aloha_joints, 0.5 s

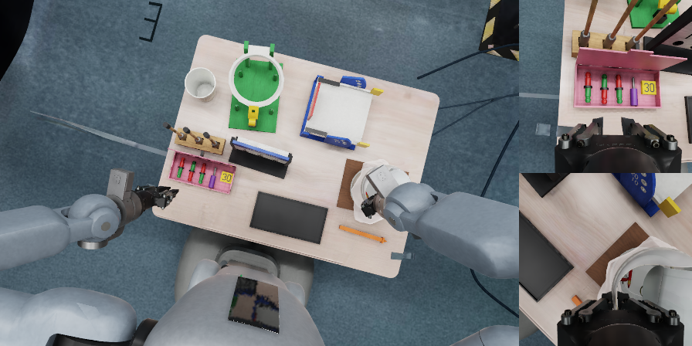R joints -121 -61 39 117 111 -20 9, 318 -259 139, 0 0 -100, 74 -68 0, 8. L joints 68 8 22 -132 -106 6 -22, 209 271 127, 26 -25 -93, 0 -97 26, 26. Camera 273 36 1138, 4 1 -100, 26 -97 0
[1.182, 0.147, 0.386, -2.312, -1.851, 0.101, -0.387, 0.25, -2.106, -1.057, 0.689, 2.041, 1.937, -0.342, 0.153, 0.07]

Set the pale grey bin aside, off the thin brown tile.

[1.182, 0.147, 0.386, -2.312, -1.851, 0.101, -0.387, 0.25, -2.045, -1.058, 0.682, 2.067, 1.946, -0.365, 0.133, 0.00]
